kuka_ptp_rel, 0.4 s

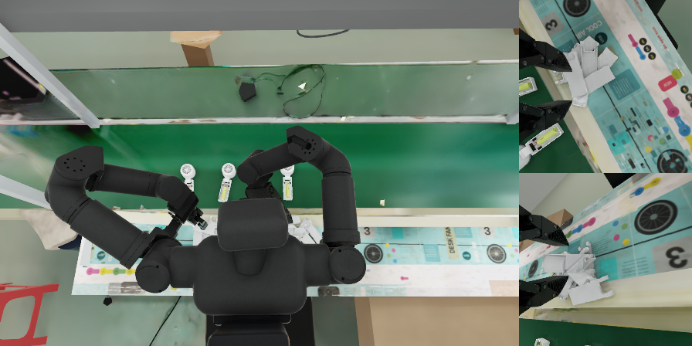R joints 85 -178 -53 -96 -135 79 -22, 165 -129 90, -40 -44 -80, 92 -24 -32, 52. L joints 53 129 20 -141 -46 -27 -41, 179 230 108, -8 0 -100, 51 86 -4, 52. Camera -36 -31 1323, 33 1 -94, 0 -100 -1

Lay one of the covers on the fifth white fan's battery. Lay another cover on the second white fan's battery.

R: PTP_REL {A1 0.11, A2 0.07, A3 -0.10, A4 0.04, A5 -0.07, A6 0.11, A7 -0.19}
R: GRIP(51.5)
L: PTP_REL {A1 2.62, A2 6.39, A3 3.67, A4 0.89, A5 -10.31, A6 -6.47, A7 7.90}
L: GRIP(52.1)
